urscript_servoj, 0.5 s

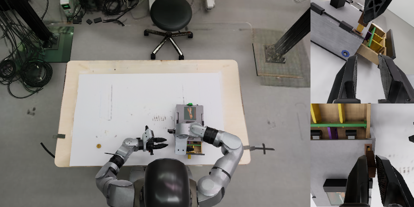R joints -70 -48 77 -8 -26 -20 72, 228 -84 104, 2 0 -100, 6 100 0, 10. L joints -21 31 -43 21 -41 -1 -53, 205 -20 81, 10 -98 -19, -87 -18 46, 24. Camera 65 38 1115, 31 -1 -95, -1 -100 1
servoj([-1.2170, -0.8432, 1.3409, -0.1356, -0.4474, -0.3487, 1.2576]) # right
rq_move(225) # right
servoj([-0.3589, 0.5428, -0.7460, 0.3635, -0.7171, -0.0219, -0.9255]) # left
rq_move(181) # left

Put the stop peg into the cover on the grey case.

servoj([-1.2145, -0.8312, 1.3469, -0.1202, -0.4549, -0.3569, 1.2516]) # right
rq_move(255) # right
rq_move(180) # left
